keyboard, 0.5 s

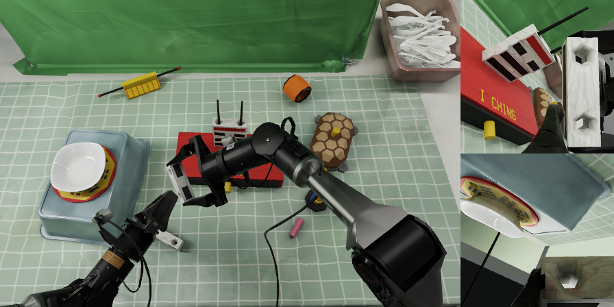R -110 656 267, -81 58 -9, 38 40 -83, 82. L -141 651 227, 50 7 86, 45 -87 -19, 49. Camera 848, -1 89 45, 100 2 0

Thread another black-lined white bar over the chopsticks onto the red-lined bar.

R> x40 L> a1 r1 s3
